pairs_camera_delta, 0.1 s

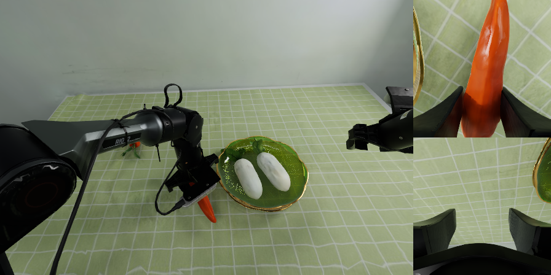R 369 16 482, 10 27 96, -99 -7 12, 63. L -27 136 557, 8 74 67, -81 44 -39, 37. Camera 535, -4 -70 -71

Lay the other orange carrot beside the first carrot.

R: position x=+0 y=+0 z=+0 rotation rx=+0.0 ry=+0.0 rz=+0.1 grip=+1 | L: position x=-18 y=-34 z=-2 rotation rx=-0.6 ry=-11.4 rz=-10.7 grip=-37
